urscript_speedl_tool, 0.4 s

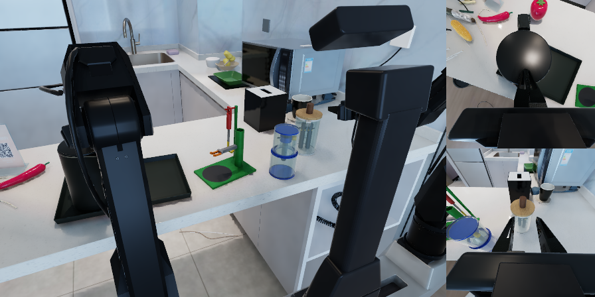R 348 325 833, -38 26 89, 92 0 39, 41. L -324 335 617, -47 72 51, 73 -1 69, 0. Camera 533, 0 49 87, 100 0 0

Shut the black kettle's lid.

speedl(in_tool([0.000, 0.000, 0.000, 0.00, 0.00, 0.00]), a=5) # right
rq_move(150) # right
speedl(in_tool([0.024, 0.000, -0.079, -0.02, 0.07, -0.01]), a=5) # left
rq_move(217) # left
